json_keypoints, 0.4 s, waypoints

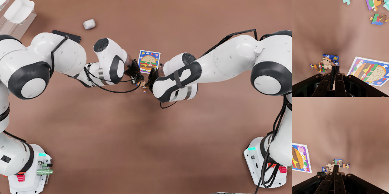R 341 -10 30, 10 43 -90, -99 1 -10, 0. L 383 19 29, 0 -42 -91, 100 3 -1, 0. Camera -187 17 1302, 34 -1 -94, -3 -100 0
{"right": {"points": [329.5, -60.6, 138.3, 351.0, -9.7, 31.3, 331.1, -9.4, 29.3]}, "left": {"points": [383.3, 70.0, 137.5, 393.1, 19.6, 28.6, 372.9, 19.1, 28.9]}}

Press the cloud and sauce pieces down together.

{"right": {"points": [328.1, -61.8, 127.5, 349.3, -11.2, 20.3, 329.4, -10.9, 18.3]}, "left": {"points": [380.6, 71.6, 127.2, 390.3, 21.6, 18.1, 369.8, 21.2, 18.4]}}
